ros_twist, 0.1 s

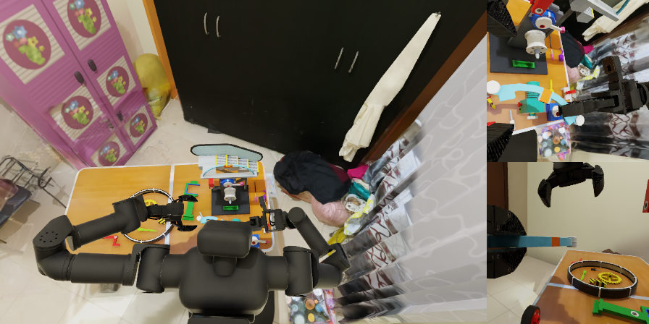R 256 13 260, -12 97 -20, 11 -18 -98, 15. L 298 155 331, 22 -70 -68, -97 -6 -25, 105. Camera -142 -42 1521, 52 -1 -85, 2 -100 2

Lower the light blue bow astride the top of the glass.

right_twist: {linear: {x: 0.069, y: -0.022, z: 0.123}, angular: {x: -0.04, y: -0.48, z: 0.19}}
right_gripper: {position: 0.000}
left_twist: {linear: {x: 0.008, y: 0.170, z: 0.003}, angular: {x: -0.87, y: 0.03, z: 0.81}}
left_gripper: {position: 0.105}
